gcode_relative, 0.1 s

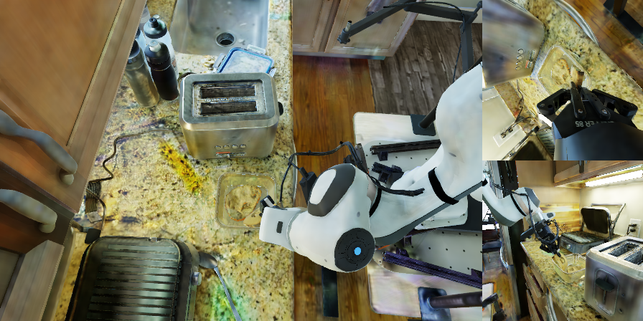R 449 127 88, 35 -39 -85, -57 64 -52, 8. Camera 494 360 850, 3 -45 -89, -100 -8 0

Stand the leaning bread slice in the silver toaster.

G91 G1 X2.1 Y-5.1 Z18.7 A1.7 B0.9 C-1.4 S8.2
